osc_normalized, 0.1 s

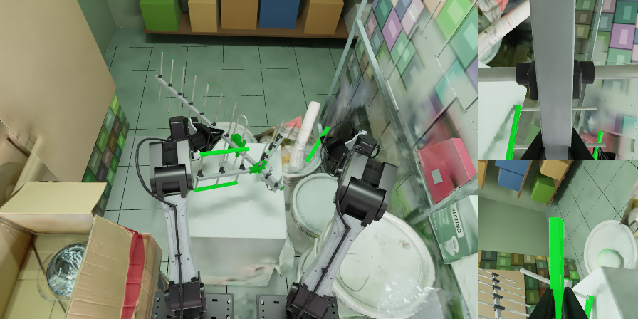R 542 -267 1017, 87 33 -36, -18 -46 -87, 8. L 586 102 976, 62 -72 -32, 25 -21 95, 13. Camera -85 24 1839, 54 0 -84, 3 -100 1

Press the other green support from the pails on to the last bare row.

[0.069, 0.109, 0.045, 0.185, 0.024, 0.014, 1.00, 0.000, 0.000, 0.000, 0.000, 0.000, 0.000, 1.00]
